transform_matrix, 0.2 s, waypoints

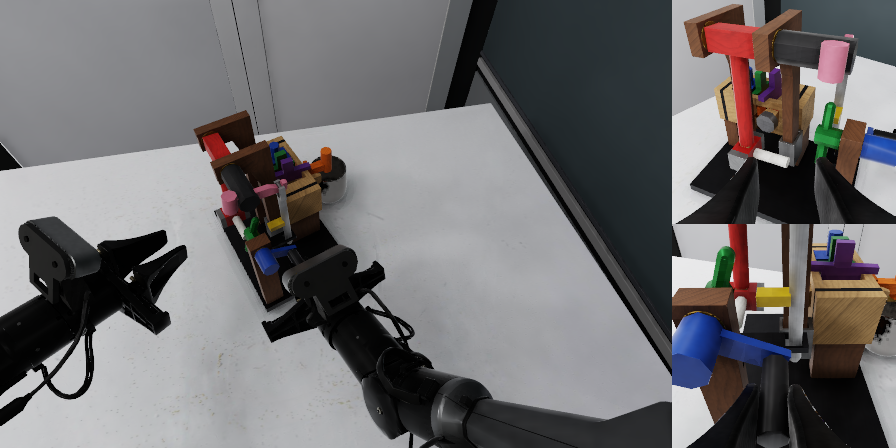R 359 -53 155, 87 34 -36, 37 -93 0, 14. L 375 106 224, 68 -69 -25, -71 -70 -1, 30. Camera 81 -54 646, 57 -9 -81, -16 -99 0
right matrix: 0.330 0.367 0.870 0.359 0.134 -0.930 0.342 -0.053 0.935 0.003 -0.356 0.155; gripper: 0.014
left matrix: 0.173 -0.713 0.679 0.375 -0.183 -0.701 -0.689 0.106 0.968 -0.006 -0.252 0.224; gripper: 0.030

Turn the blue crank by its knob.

right matrix: 0.317 0.368 0.874 0.353 0.125 -0.930 0.346 -0.032 0.940 0.000 -0.340 0.135; gripper: 0.000
left matrix: 0.170 -0.706 0.688 0.375 -0.185 -0.708 -0.681 0.106 0.968 -0.012 -0.251 0.224
